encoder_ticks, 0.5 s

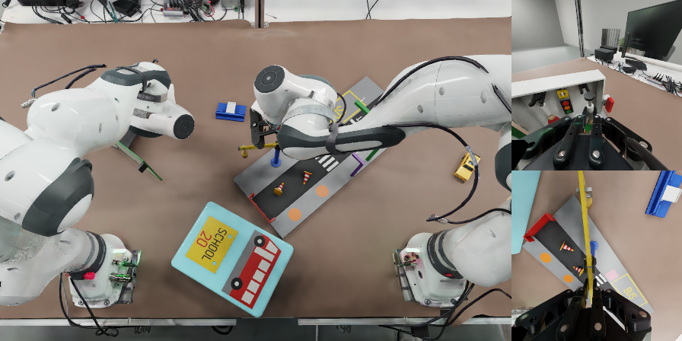R joints 30 17 28 -114 -19 117 -26, 328 -92 172, 2 -26 -97, 100 8 0, 9. L joints -95 22 64 -142 71 139 -145, 508 431 155, 59 64 -49, 73 -68 1, 11. Camera -80 21 1045, 34 1 -94, 0 -100 -1
2386,2239,2366,752,1832,3375,1757,9,971,2302,2774,434,2861,3634,400,11

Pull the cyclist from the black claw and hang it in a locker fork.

2386,2239,2366,752,1832,3375,1757,0,1003,2358,2760,434,2876,3698,373,0
